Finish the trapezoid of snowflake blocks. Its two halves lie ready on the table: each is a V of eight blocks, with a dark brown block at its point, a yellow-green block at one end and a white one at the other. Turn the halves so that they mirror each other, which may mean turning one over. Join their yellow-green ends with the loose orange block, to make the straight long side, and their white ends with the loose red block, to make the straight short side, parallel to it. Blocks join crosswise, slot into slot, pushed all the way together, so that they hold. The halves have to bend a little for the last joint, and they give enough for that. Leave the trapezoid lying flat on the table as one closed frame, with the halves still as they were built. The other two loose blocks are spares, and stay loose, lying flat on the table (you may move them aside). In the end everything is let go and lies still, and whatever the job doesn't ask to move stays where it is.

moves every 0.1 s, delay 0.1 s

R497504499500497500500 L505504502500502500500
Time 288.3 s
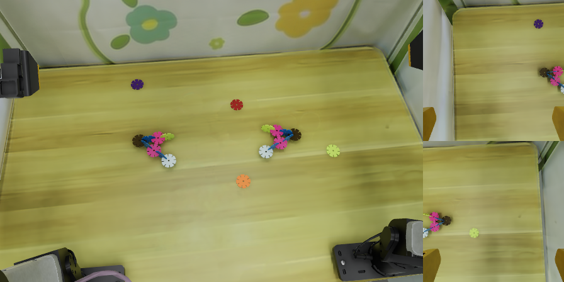C563 R599602342495589545600501509094 L423602324497588547600499508094

R493507499500495500500 L510507504500505500500
R486513498501490500500 L521513509501509500500
R479514497503485501500 L530516513502513500500
R480510495504485501500 L526513509502511500500
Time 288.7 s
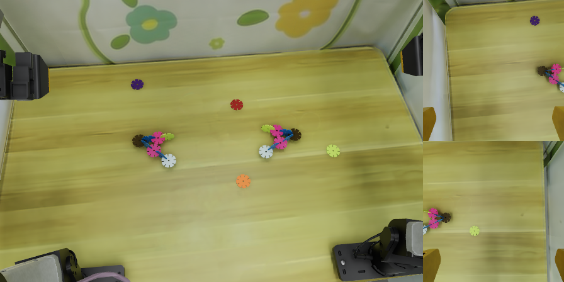C563 R596608341492590542599502515094 L428607327501589545600499500094

R479508495505484501500 L527512508503512500500
R477510496505482501500 L530512510504513500500
R474514495504480501500 L536516511503516500500
R481508496503485501500 L525510507502511500500
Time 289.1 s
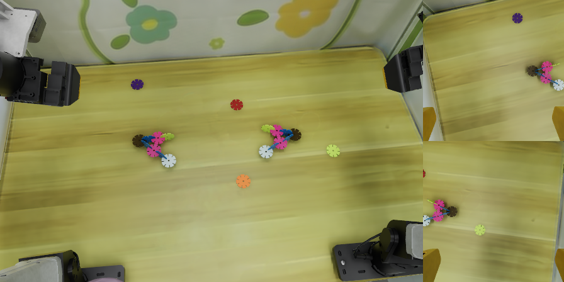C563 R590614340485590541596503529094 L437614331507589545599499486094

R481508495504485501500 L526510507502512499500
R479509496505483502500 L529513511503514499500
R475514494504480502500 L537519513502517499500
R480507496504485502500 L527514508501513499500
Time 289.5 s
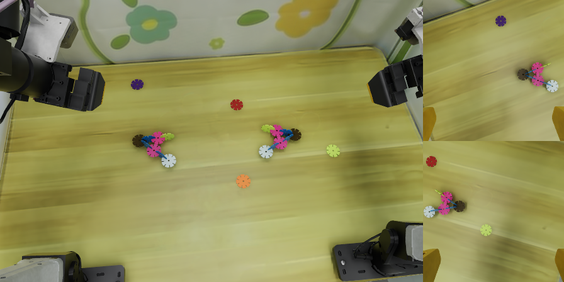C563 R585620339478589539590503543094 L446619335512588546597500475094

R480508496504485502500 L528516509500514499500
R478509496505483502500 L531517512501515499500
R475514494504481502500 L539522514501518498500
R481508495504485502500 L528517508500514498500
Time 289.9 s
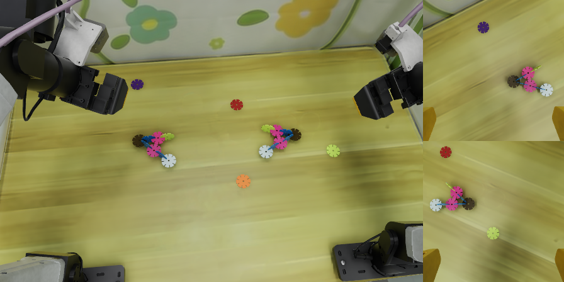C563 R579626338472589536583504555094 L454625339518588545593500462094

R480507496504485502500 L528516507500514498500
R478508497505483502500 L532516510501516498500
R474514495504481502500 L540522513501519498500
R481508495503485502500 L530517507500515499500
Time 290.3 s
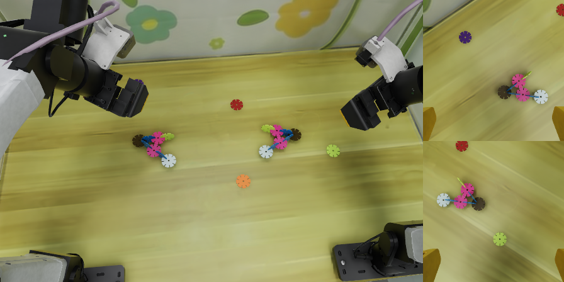C563 R574631337467588533574503567094 L463631343524587542587500451094

R481509495503485502500 L529516506500515499500
R479512497504483503500 L532516510501516498500
R475518495503481503500 L539522513501519498500
R481512496502485502500 L530517507500515498500
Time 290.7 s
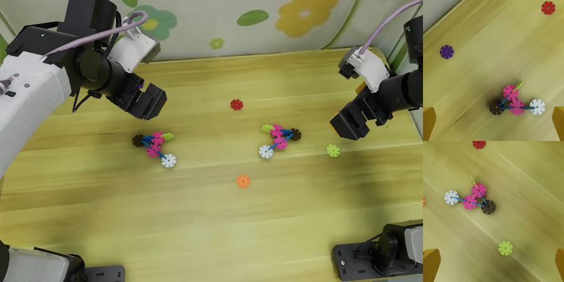C563 R568636336461587529564502577094 L472638346530588538580500439094

R480512496501485502489 L530514506501516498490
R478514497502483502489 L533514510502517498490
R475519495501481503495 L540520512501519498495
R481514495501485502500 L531512509501515498500
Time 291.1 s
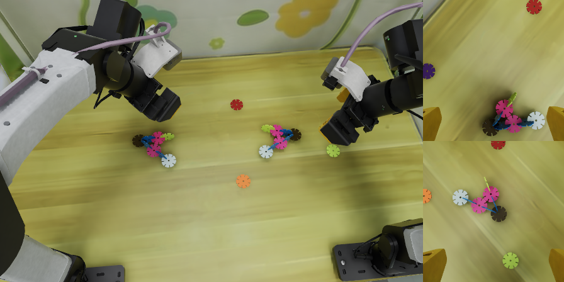C563 R563642335457587524552502585084 L480646348534589532571498429085

R481513495501485503490 L532505513503515496490
R478514496502483503490 L537501519506517495490
R475520495501481503495 L544507521505520495495
R481514495501485502500 L534505513504516496500
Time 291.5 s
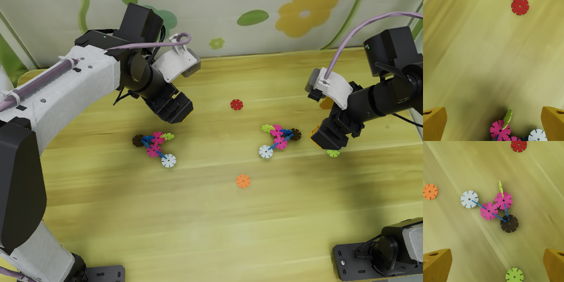C563 R557647334454587517539502592075 L489652351538589526560498420076

R481513494501485503490 L534505514504516496491
R479514495502483503490 L538504517505517496491
R475519494501481503495 L545509520505519496495
R481514494501485503500 L534506513504516496500
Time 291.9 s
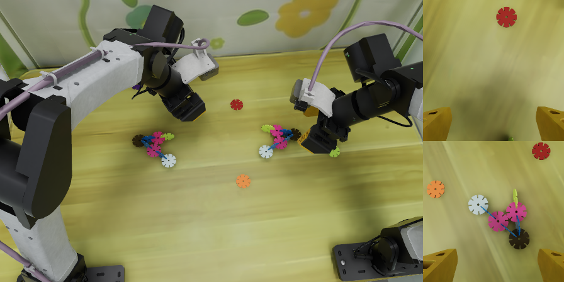C563 R552653333452587511525502597065 L498659355541589521549498413067

R481513494501485503490 L534505513504516495490
R479514495502484503490 L537505517505517495490
R476518494501482503495 L543508518504519495495
R482514494500485503500 L535507512503516496500
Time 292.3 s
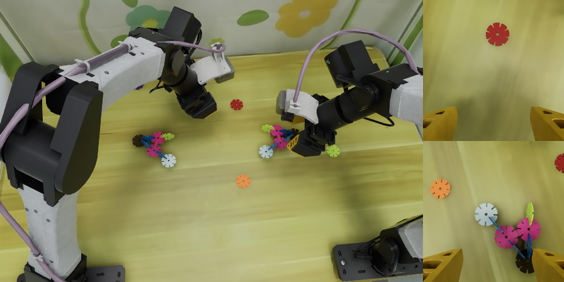C563 R547659332450587504511502599056 L506664359545588516537498407058

R484511494501487503490 L531504509503514496490
R484509496502488504490 L528501509503513495490
R484509495501488503495 L528501510503513495495
R487509495500489503500 L525502507502512496500
